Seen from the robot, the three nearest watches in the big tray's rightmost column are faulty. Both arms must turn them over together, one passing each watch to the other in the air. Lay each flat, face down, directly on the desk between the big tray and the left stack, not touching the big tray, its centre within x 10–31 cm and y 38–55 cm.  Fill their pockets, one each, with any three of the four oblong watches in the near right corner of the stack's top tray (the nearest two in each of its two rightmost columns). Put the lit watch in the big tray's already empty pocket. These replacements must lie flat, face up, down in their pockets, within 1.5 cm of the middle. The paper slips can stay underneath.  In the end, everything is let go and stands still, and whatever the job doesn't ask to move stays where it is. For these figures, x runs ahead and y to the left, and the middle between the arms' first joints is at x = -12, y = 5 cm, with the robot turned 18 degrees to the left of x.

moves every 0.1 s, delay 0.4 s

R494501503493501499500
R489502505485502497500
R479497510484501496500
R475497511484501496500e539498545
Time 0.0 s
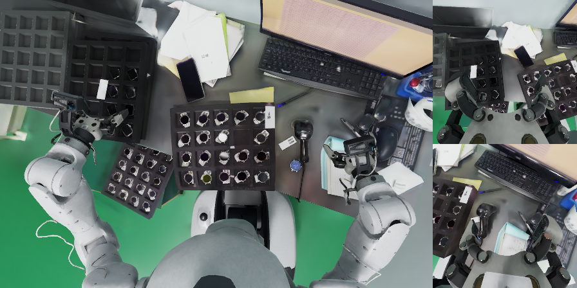C582 R568707260480559578597499526121e561697142 L395673288519558579597499478121e378684175

R472499510484501496494e542492547
R474503507484500494494
R474503506484500495488
R479506503482500493488e576432567
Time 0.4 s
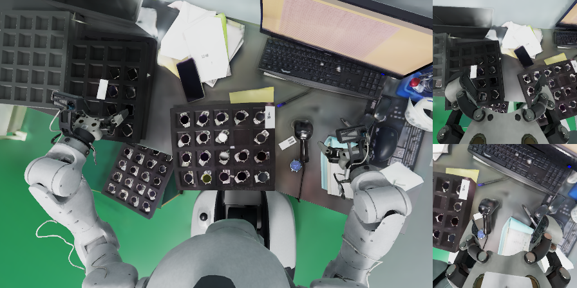C582 R561709263485579560598504520120e574695156 L395673288519558579597499478121e378684175

R484506503482501492488e552431571
R486505505484501492488
R484503506485501493488
R480503505484502494488e496451563
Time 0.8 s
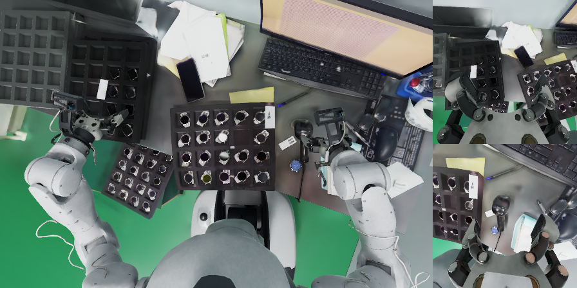C582 R549712264486590541598507517108e593684175 L395673288519558579597499478121e378684175

R480503505483502494488e487454560
R479504506483502494488
R478504507485502494488
R475505504484502495488
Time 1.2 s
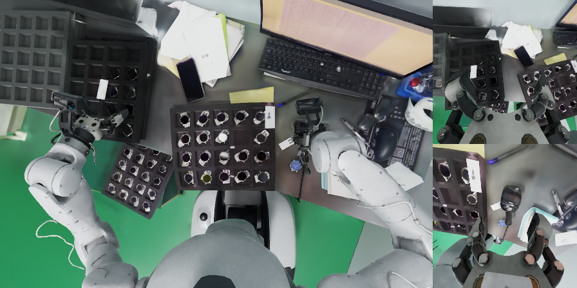C582 R539716263493599513599505513089e601662202 L395673288519558579597499478121e378684175

R475507502483502496488
R476508503484502495488
R476509501483502495488
R476509500483502495488
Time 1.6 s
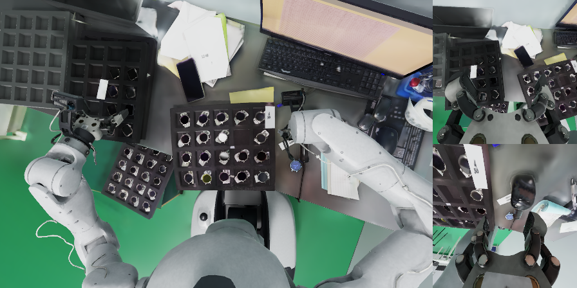C582 R530719264498599487600503508073e591650221 L395673288519558579597499478121e378684175

R477511501496501497488
R477513501509500499488
R476514495512499501488e500501500
R479514493511499501493e500501500
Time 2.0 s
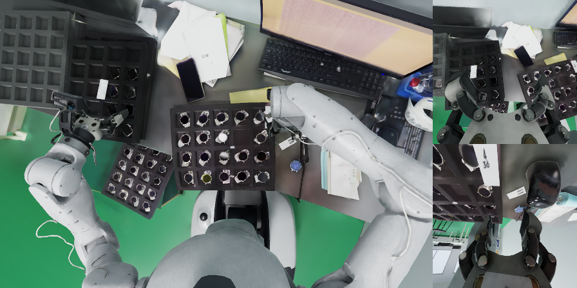C582 R521723263501593464600501505058e580644232 L395673288519558579597499478121e378684175

R489509496507499500500
R490508495505499501500
R490509496506500501500
R490509495506500501500e493481505
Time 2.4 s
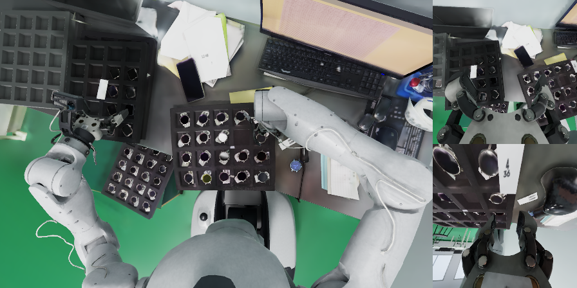C582 R512728264502598479600499504043e574643235 L395673288519558579597499478121e378684175

R496507498506499499500
R498504500504499499500
R498504498503500500500
R497504499504500500500
